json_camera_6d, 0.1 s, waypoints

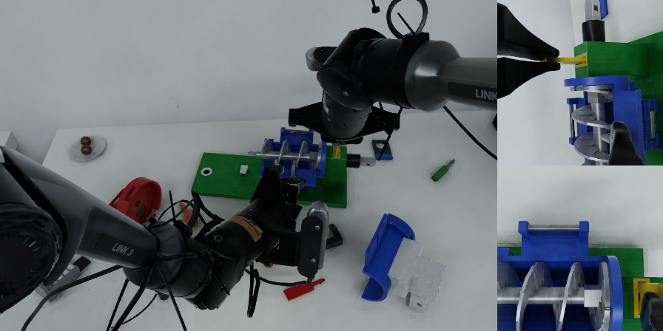R 136 -44 624, 12 25 96, 99 8 -15, 3. L 67 44 599, 55 -32 77, -5 91 42, 35. Camera 547, -5 -69 -72
{"right": {"position": [0.136, -0.044, 0.624], "rotation": [0.111, -0.966, 0.233, 0.986, 0.078, -0.148], "gripper": 0.003}, "left": {"position": [0.067, 0.044, 0.599], "rotation": [0.836, 0.270, -0.478, -0.053, 0.906, 0.419], "gripper": 0.035}}

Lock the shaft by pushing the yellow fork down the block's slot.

{"right": {"position": [0.137, -0.037, 0.632], "rotation": [0.118, -0.963, 0.242, 0.985, 0.082, -0.155], "gripper": 0.000}, "left": {"position": [0.066, 0.044, 0.599], "rotation": [0.838, 0.267, -0.476, -0.052, 0.908, 0.417], "gripper": 0.036}}
